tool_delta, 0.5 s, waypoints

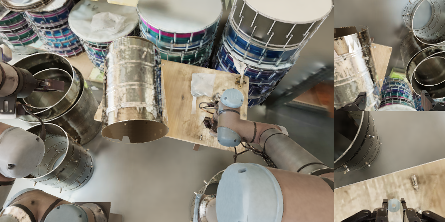R 235 902 380, 0 100 0, -86 0 50, 22. L -366 521 366, 1 87 49, -100 1 0, 87. Camera 954, 1 88 48, 100 -1 0

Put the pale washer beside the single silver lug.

R516486536500500500515 L500500500500500500501
